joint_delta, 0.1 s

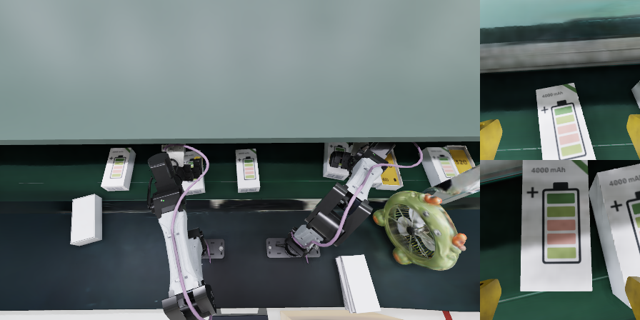R joints -44 89 67 -40 -16 -28, 301 -407 133, 51 -11 -85, -21 -98 0, 93. L joints 18 45 44 -33 15 11, 272 220 223, 84 -1 -55, -2 -100 -1, 94. Camera -104 23 944, 46 -1 -89, -1 -100 0

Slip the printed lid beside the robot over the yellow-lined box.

R485467480515463485501 L500500500500500500501
